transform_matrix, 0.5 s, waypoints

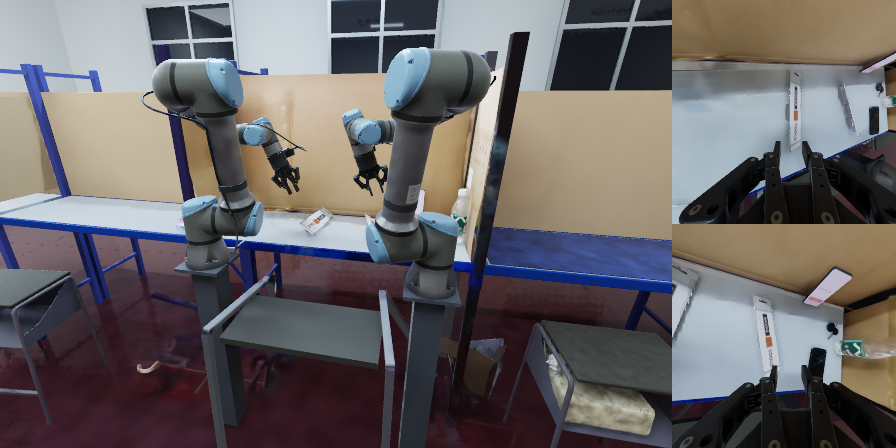R 337 -176 398, 25 -31 -92, 10 -93 34, 40. L 389 192 365, 7 -41 -91, -13 -91 39, 36. Camera -900 -278 731, 91 20 -36, 21 -98 0
right matrix: 0.962 0.098 0.254 0.337 0.177 -0.934 -0.310 -0.176 0.207 0.344 -0.916 0.398; gripper: 0.040
left matrix: 0.989 -0.133 0.072 0.389 -0.093 -0.909 -0.406 0.192 0.119 0.395 -0.911 0.365; gripper: 0.036

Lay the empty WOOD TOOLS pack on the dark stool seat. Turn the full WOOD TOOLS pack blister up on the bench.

right matrix: 0.969 0.216 0.124 0.333 0.249 -0.830 -0.500 -0.122 -0.005 0.515 -0.857 0.306; gripper: 0.035
left matrix: 0.987 -0.139 -0.082 0.390 -0.161 -0.844 -0.511 0.170 0.002 0.518 -0.856 0.309
